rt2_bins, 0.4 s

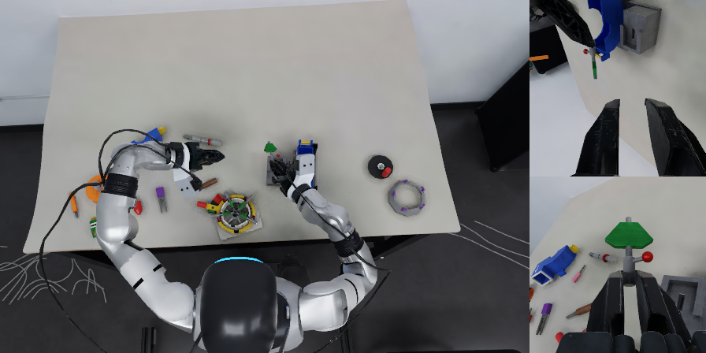R 347 -61 151, 79 52 -33, 33 -81 -50, 8. L 340 74 208, 24 -70 -67, 7 71 -70, 18. Camera -10 -36 1051, 34 0 -94, -1 -100 -1

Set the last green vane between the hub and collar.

0 117 170 132 143 119 140 255 133 121 122 121 125 125 196
